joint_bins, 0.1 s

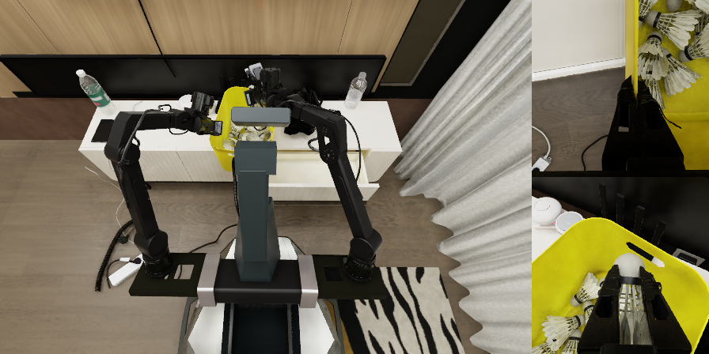R joints 48 121 -129 11 -28 -10, 541 34 278, 81 39 -43, 44 -90 0, 17. L joints -29 91 -75 13 18 -8, 431 183 180, 56 -13 -82, -15 -99 5, 3. Camera -198 -29 950, 48 1 -88, 2 -100 0

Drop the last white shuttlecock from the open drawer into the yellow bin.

128 125 134 125 128 128 142 128 128 128 128 128 128 0
